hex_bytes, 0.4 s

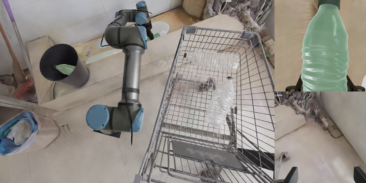R 800 516 201, 11 88 46, 98 -1 -21, 88. L -23 1253 794, 18 89 -42, -35 45 82, 63. Camera 1360, -11 96 26, 99 11 0

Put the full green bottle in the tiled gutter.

8008008008008008000008008C5A11800800800BC0
